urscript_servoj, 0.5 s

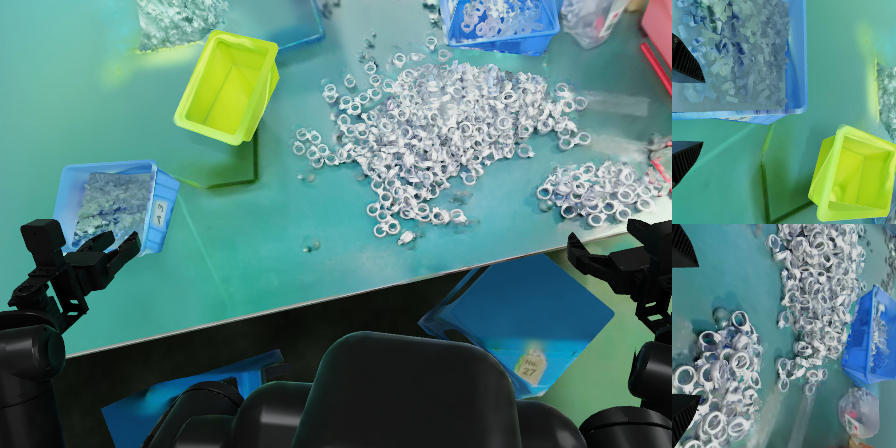R joints 26 -16 -30 -153 -6 72 39, 362 -346 115, 77 19 -61, 26 -97 2, 94. L joints 45 42 68 -128 54 67 -20, 317 560 143, 70 1 -72, 0 -100 -1, 49. Camera 129 3 909, 28 15 -95, 5 -99 -14
servoj([0.4462, -0.2824, -0.5315, -2.6667, -0.1001, 1.2500, 0.6879]) # right
rq_move(0) # right
servoj([0.7917, 0.7266, 1.1824, -2.2401, 0.9349, 1.1735, -0.3430]) # left
rq_move(122) # left

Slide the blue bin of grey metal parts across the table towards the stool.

servoj([0.7665, 0.7321, 1.1257, -2.2126, 0.9322, 1.1582, -0.3067]) # left
rq_move(119) # left
